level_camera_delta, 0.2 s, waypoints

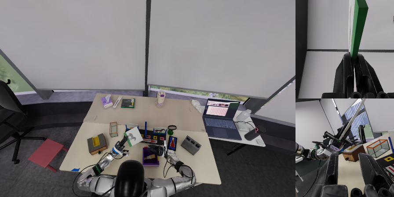R 38 837 299, -94 -25 23, 12 40 91, 28. L -120 792 352, 62 -49 61, 9 82 56, 5. Camera 1019, 2 74 67, 100 -3 0

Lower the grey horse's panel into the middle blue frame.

R482483504475520528502 L499498500501500500495
